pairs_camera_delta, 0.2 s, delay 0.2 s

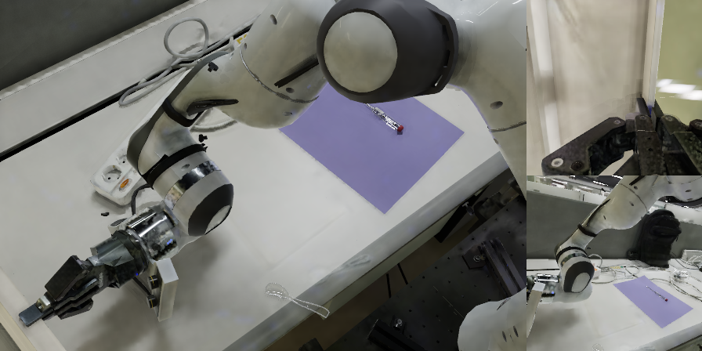R -313 192 689, -68 47 -56, 19 -63 -75, 6. Camera 872, 0 -49 -87

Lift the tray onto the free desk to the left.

position x=-2 y=-1 z=+0 rotation rx=-0.3 ry=-0.1 rz=+0.8 grip=-6
